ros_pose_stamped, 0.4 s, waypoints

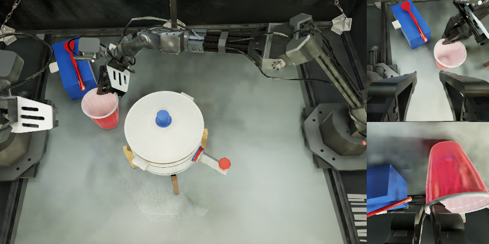R 121 206 103, -17 69 -70, -98 -14 10, 3. L -6 280 236, 64 -10 -76, -14 -99 2, 31. Camera -317 -14 778, 44 -1 -90, -3 -100 0
right_pose: {position: {x: 0.1215, y: 0.2062, z: 0.1030}, orientation: {x: -0.684, y: 0.620, z: 0.320, w: 0.214}}
right_gripper: {position: 0.0032}
left_pose: {position: {x: -0.0062, y: 0.2798, z: 0.2359}, orientation: {x: 0.936, y: -0.061, z: 0.344, w: 0.032}}
left_gripper: {position: 0.0313}

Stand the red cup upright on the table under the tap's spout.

right_pose: {position: {x: 0.1253, y: 0.1993, z: 0.1244}, orientation: {x: -0.680, y: 0.628, z: 0.314, w: 0.210}}
right_gripper: {position: 0.0013}
left_pose: {position: {x: -0.0062, y: 0.2798, z: 0.2360}, orientation: {x: 0.936, y: -0.061, z: 0.344, w: 0.032}}
left_gripper: {position: 0.0324}
